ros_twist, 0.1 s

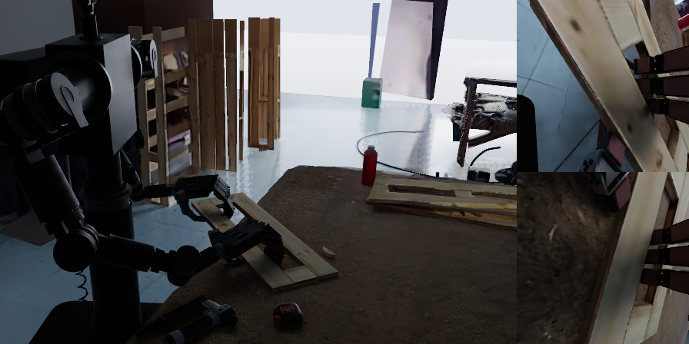R 557 -145 14, -5 93 -36, 99 0 -12, 63, tips -29 89 162, -11 168 192, -21 184 162, -23 199 131. L 387 180 11, 53 -75 -40, -78 -61 11, 64, tips -28 -96 160, -8 -177 185, -26 -184 149, -27 -201 120. Base. Camera 666 -1796 919, -5 94 -34, 100 5 0

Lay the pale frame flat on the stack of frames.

right_twist: {linear: {x: -0.003, y: 0.004, z: 0.022}, angular: {x: 0.02, y: 0.02, z: 0.01}}
right_gripper: {position: 0.054}
right_thumb: {thumb_x: -0.026, thumb_y: -0.010, thumb_z: 0.000}
right_index: {index_x: 0.000, index_y: 0.000, index_z: 0.000}
right_middle: {middle_x: -0.009, middle_y: -0.015, middle_z: -0.012}
right_ring: {ring_x: -0.009, ring_y: -0.020, ring_z: -0.016}
left_twist: {linear: {x: -0.005, y: 0.005, z: 0.010}, angular: {x: 0.00, y: 0.00, z: 0.00}}
left_gripper: {position: 0.055}
left_thumb: {thumb_x: 0.000, thumb_y: 0.000, thumb_z: 0.000}
left_index: {index_x: 0.000, index_y: 0.000, index_z: 0.000}
left_middle: {middle_x: 0.000, middle_y: 0.000, middle_z: 0.000}
left_ring: {ring_x: -0.013, ring_y: 0.032, ring_z: -0.021}
cmd_vel: {linear: {x: 0.000, y: 0.000}, angular: {z: 0.00}}
